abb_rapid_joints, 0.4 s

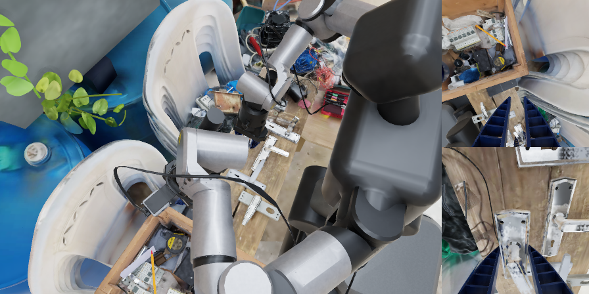R joints -55 -43 80 -95 123 -56 -101, 302 -92 49, 2 14 -99, -99 17 0, 38. L joints -101 78 -81 -122 87 85 -43, 386 239 381, 29 19 -94, 88 -43 19, 19. Camera 196 433 1295, 14 -36 -92, -94 -35 0
T_ROB_R: MoveAbsJ [-54.6,-43.1,80.2,-94.7,122.6,-55.8,-100.9], vmax, fine, tool0;
T_ROB_R: g_MoveTo 38.3;
T_ROB_L: MoveAbsJ [-101.4,78.4,-81.4,-121.5,86.8,85.0,-43.3], vmax, fine, tool0;
T_ROB_L: g_MoveTo 18.9;

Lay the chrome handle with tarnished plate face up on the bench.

T_ROB_R: MoveAbsJ [-54.6,-43.2,80.2,-94.5,122.6,-55.7,-100.9], vmax, fine, tool0;
T_ROB_R: g_MoveTo 0.0;
T_ROB_L: MoveAbsJ [-97.4,79.3,-83.0,-118.6,85.2,78.5,-39.8], vmax, fine, tool0;
T_ROB_L: g_MoveTo 18.4;
